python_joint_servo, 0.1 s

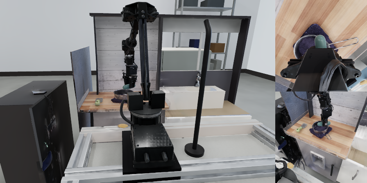R joints 6 15 14 2 56 56, 335 33 76, 0 1 -100, -79 -62 -1, 22. Camera -476 69 301, 95 -9 -30, -9 -100 1
arm.servo_j([0.111, 0.263, 0.245, 0.029, 0.980, 0.978])
arm.gripper.move(0.022)

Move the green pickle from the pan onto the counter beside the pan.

arm.servo_j([-0.076, 0.235, 0.302, 0.035, 0.957, 0.821])
arm.gripper.move(0.000)
